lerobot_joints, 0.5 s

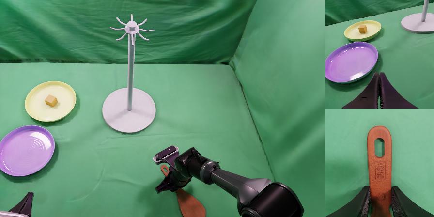R joints 32 100 -50 1 42 3, 238 -143 13, 2 1 -100, 48 -88 0, 26. L joints -12 1 -1 13 21 -7, 171 279 130, 94 -10 -32, -16 -97 -16, 0. Camera 3 9 878, 52 -12 -84, -5 -99 11
{"right_j1.pos": 31.6, "right_j2.pos": 99.9, "right_j3.pos": -49.7, "right_j4.pos": 0.7, "right_j5.pos": 41.5, "right_j6.pos": 3.4, "right_grip.pos": 26, "left_j1.pos": -11.9, "left_j2.pos": 0.9, "left_j3.pos": -0.5, "left_j4.pos": 12.9, "left_j5.pos": 21.0, "left_j6.pos": -6.6, "left_grip.pos": 0}

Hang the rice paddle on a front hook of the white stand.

{"right_j1.pos": 30.1, "right_j2.pos": 90.5, "right_j3.pos": -48.1, "right_j4.pos": 3.0, "right_j5.pos": 40.9, "right_j6.pos": 0.6, "right_grip.pos": 0, "left_j1.pos": -11.9, "left_j2.pos": 0.9, "left_j3.pos": -0.5, "left_j4.pos": 12.9, "left_j5.pos": 21.0, "left_j6.pos": -6.6, "left_grip.pos": 0}
